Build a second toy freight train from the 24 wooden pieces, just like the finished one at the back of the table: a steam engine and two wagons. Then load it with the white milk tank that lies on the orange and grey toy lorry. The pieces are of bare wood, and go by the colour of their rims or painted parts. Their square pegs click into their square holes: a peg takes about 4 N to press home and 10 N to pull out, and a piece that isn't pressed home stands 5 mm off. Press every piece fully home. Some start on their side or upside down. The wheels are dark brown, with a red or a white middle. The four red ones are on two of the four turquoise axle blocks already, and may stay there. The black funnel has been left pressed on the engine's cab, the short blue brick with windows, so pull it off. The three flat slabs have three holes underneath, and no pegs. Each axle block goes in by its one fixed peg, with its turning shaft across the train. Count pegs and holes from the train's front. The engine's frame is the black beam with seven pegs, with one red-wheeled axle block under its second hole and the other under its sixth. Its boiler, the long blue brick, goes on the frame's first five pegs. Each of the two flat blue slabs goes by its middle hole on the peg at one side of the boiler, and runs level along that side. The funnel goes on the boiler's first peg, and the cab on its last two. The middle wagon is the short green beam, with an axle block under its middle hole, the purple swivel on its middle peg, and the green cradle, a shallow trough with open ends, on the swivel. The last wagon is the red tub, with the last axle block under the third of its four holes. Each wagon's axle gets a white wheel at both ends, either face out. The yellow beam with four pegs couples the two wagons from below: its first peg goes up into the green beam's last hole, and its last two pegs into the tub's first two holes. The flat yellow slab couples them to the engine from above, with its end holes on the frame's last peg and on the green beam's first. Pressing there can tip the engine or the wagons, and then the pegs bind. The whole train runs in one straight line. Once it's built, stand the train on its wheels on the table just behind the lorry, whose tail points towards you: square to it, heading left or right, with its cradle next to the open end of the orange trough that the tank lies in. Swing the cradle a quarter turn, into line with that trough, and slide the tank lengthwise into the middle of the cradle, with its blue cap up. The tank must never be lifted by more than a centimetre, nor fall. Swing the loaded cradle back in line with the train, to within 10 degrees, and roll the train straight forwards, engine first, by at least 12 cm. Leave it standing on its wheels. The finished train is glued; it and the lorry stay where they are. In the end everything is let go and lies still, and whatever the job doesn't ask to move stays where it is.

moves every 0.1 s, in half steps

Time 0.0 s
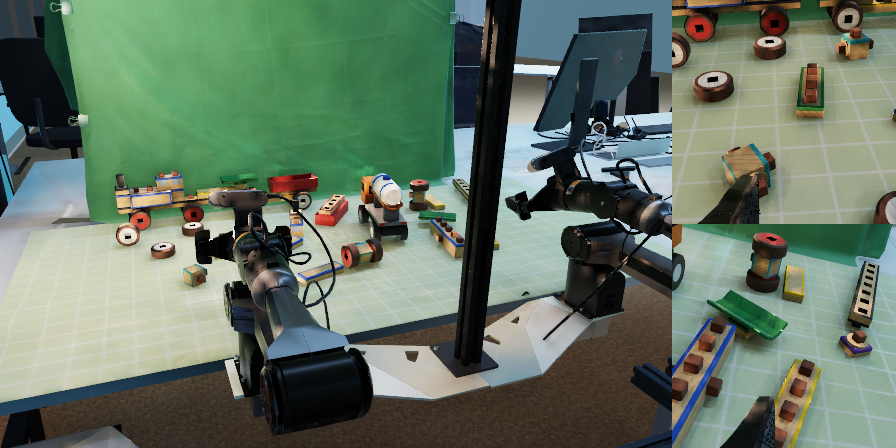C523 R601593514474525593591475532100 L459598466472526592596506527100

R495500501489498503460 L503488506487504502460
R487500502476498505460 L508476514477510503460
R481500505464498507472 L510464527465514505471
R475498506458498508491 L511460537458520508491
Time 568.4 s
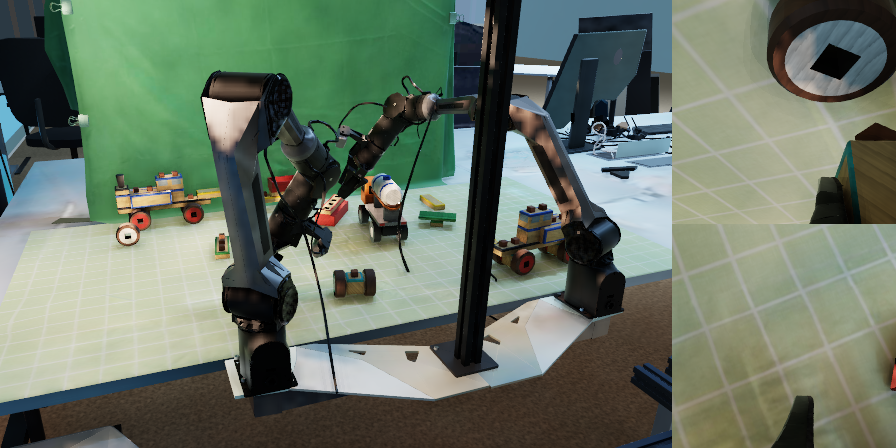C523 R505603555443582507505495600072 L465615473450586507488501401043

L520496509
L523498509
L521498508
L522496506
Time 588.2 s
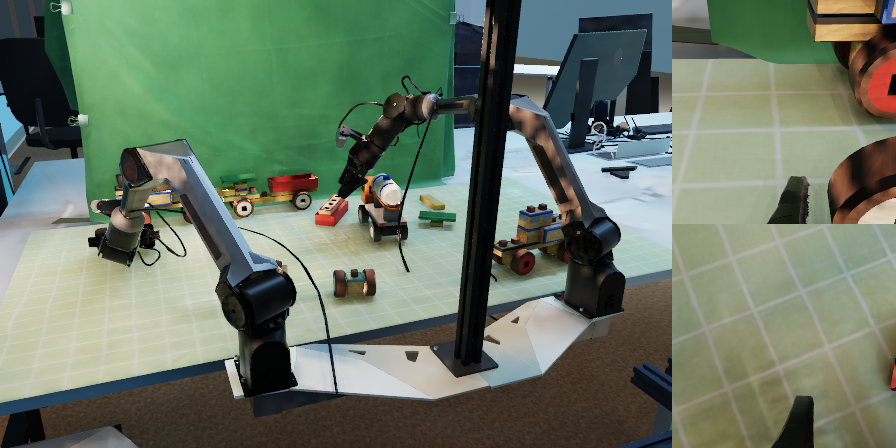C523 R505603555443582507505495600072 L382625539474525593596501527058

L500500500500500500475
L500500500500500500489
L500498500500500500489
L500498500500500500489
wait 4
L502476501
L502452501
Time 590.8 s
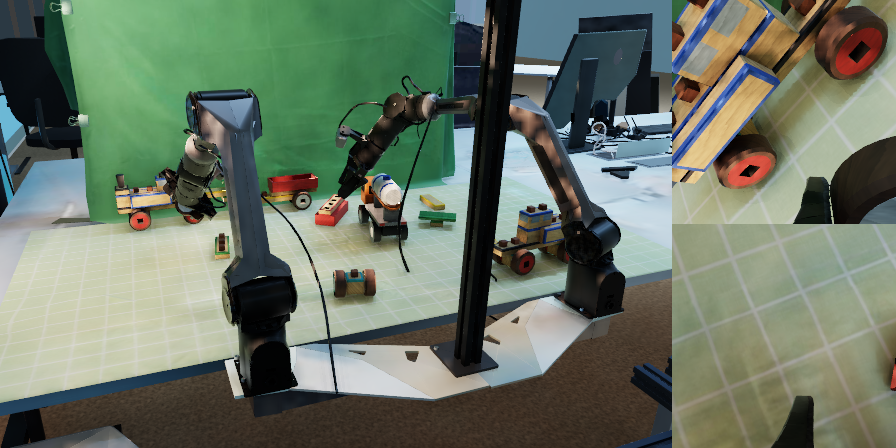C523 R505603555443582507505495600072 L417608542468559574571566477051

L569496461464524530490
L568496459463526532490
L565496452463528532490
L564496449463528532490
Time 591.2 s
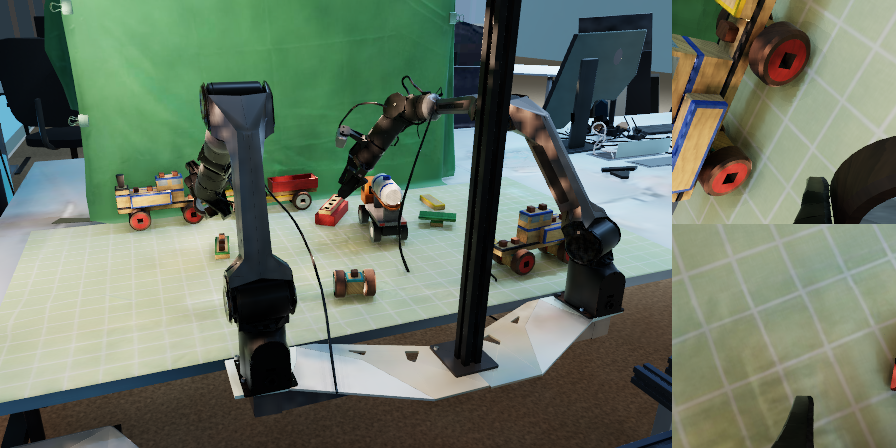C523 R505603555443582507505495600072 L428606536469568567556570455051

L563498444462530529490
L564500442463528527490
L561502439463530524490
L561502436464532523490
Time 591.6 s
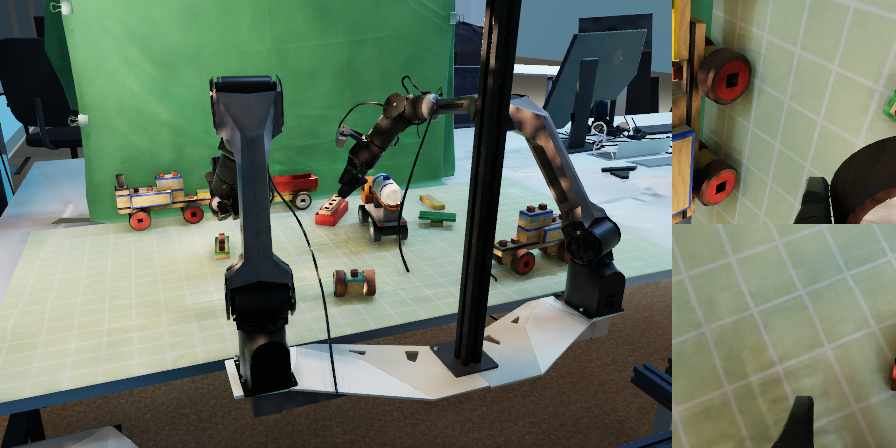C523 R505603555443582507505495600072 L439605528469575558537566435051

L560502433462534522490
L560504429463534520490
L558506425464534518490
L556506424464536518490
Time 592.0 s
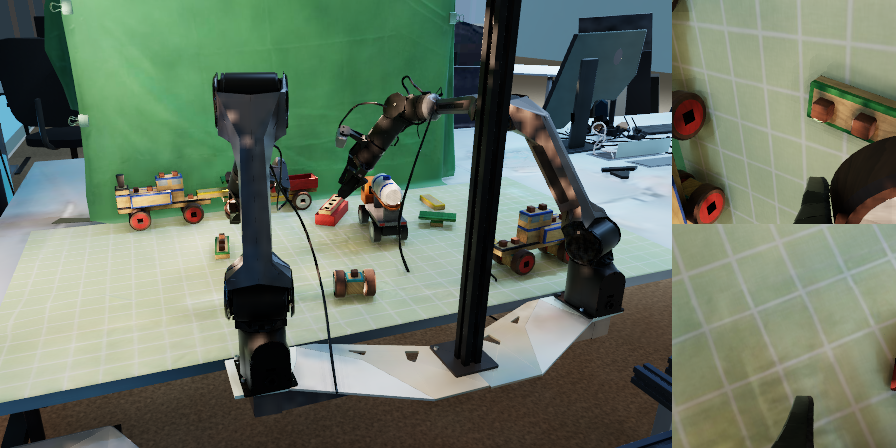C523 R505603555443582507505495600072 L449604518471582549516555418051

L553506422462538517490
L551506421463538516490
L549508420464538514490
L547508416462540513490
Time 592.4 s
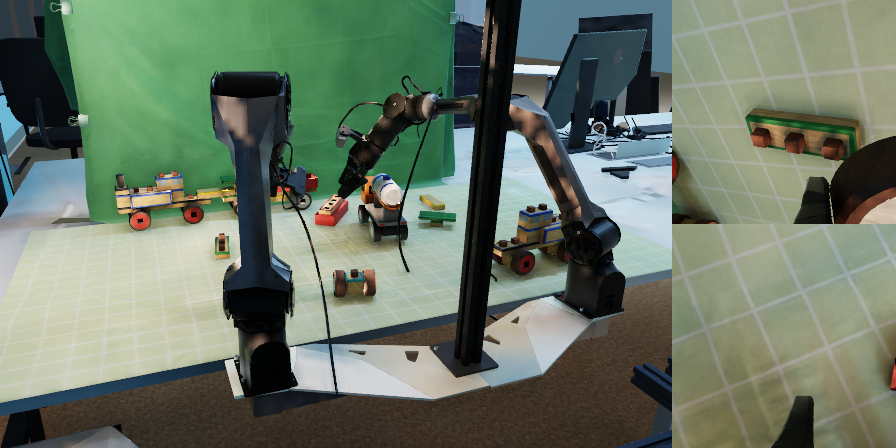C523 R505603555443582507505495600072 L457603509473587541497542409051

L545508415462540513490
L541508413463542511490
L539508414464542509490
L535506412464542509490
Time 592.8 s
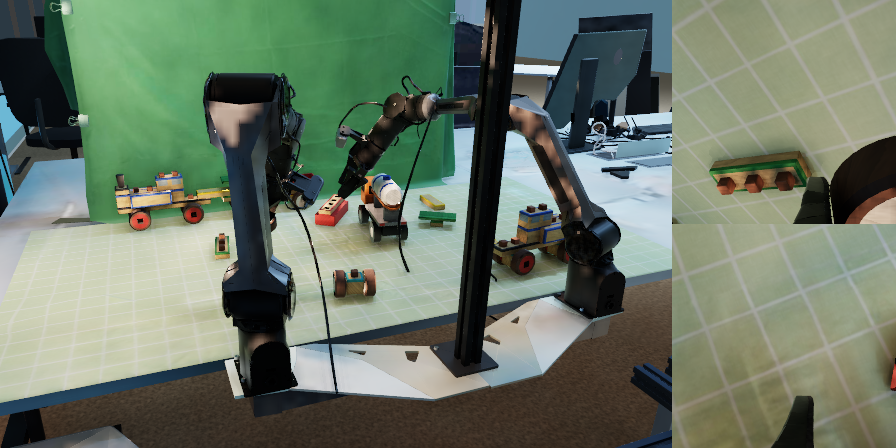C523 R505603555443582507505495600072 L465603496477592530472523407051

L534506411464542509490
L529506415467540509490
L519508435474530505490
L513514445479526504490
